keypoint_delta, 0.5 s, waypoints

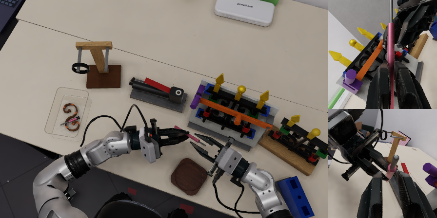R 79 735 198, -83 -1 56, 54 -27 80, 18. L 52 751 215, 99 -9 8, 12 66 -74, 7. Camera 922, 0 93 36, 100 0 0

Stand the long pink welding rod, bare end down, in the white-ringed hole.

R526499486497501493501501502 L489499498498499508500506496
